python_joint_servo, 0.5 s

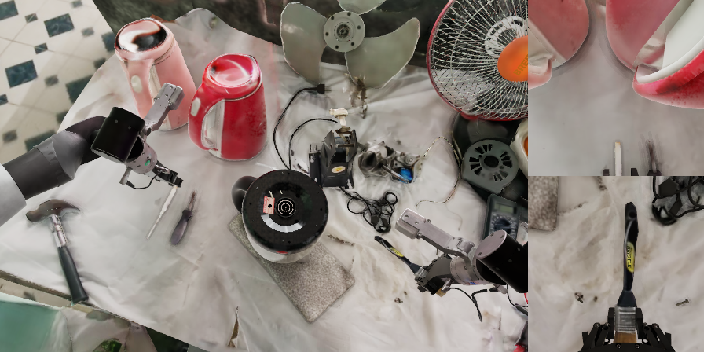R joints 57 69 -89 -100 37 46 31, 353 -307 55, 9 15 -98, 86 -51 0, 24. L joints -69 56 91 -86 -119 53 38, 455 291 90, 17 -4 -98, -18 -98 0, 27. Camera 129 1 901, 42 8 -91, 18 -98 0
right.servo_j([0.990, 1.203, -1.547, -1.746, 0.637, 0.798, 0.546])
right.gripper.move(0.024)
left.servo_j([-1.196, 0.969, 1.593, -1.508, -2.072, 0.917, 0.664])
left.gripper.move(0.027)

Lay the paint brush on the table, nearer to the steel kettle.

right.servo_j([0.911, 1.146, -1.511, -1.661, 0.600, 0.751, 0.541])
right.gripper.move(0.000)
left.gripper.move(0.028)
